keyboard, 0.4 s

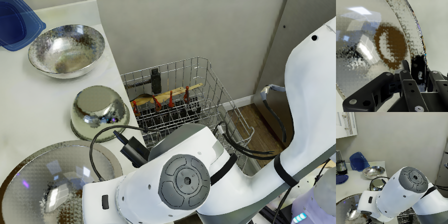R -142 640 223, -49 85 19, 72 51 -47, 21. Camera 759, 0 79 62, 100 0 0

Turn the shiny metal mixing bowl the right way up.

> f15 w4 i5 q1 x21
